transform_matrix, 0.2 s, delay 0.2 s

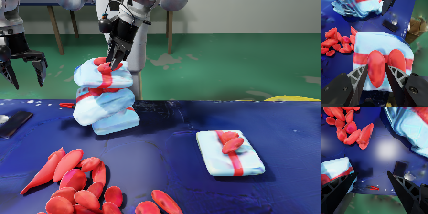R 346 -276 232, 11 5 -99, 1 -100 -5, 81. L 294 -18 276, 6 -45 -89, -91 -39 13, 40. Camera 968 153 597, -81 0 -59, -1 100 0
right matrix: 0.994 0.012 0.106 0.346 0.007 -0.999 0.046 -0.276 0.107 -0.045 -0.993 0.232; gripper: 0.081
left matrix: 0.408 -0.911 0.065 0.294 -0.801 -0.391 -0.454 -0.018 0.439 0.133 -0.889 0.276; gripper: 0.040

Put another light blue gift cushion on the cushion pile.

right matrix: 0.994 0.011 0.106 0.346 0.006 -0.999 0.046 -0.276 0.106 -0.045 -0.993 0.233; gripper: 0.082
left matrix: 0.432 -0.899 0.069 0.290 -0.789 -0.414 -0.454 -0.020 0.437 0.142 -0.888 0.272; gripper: 0.000
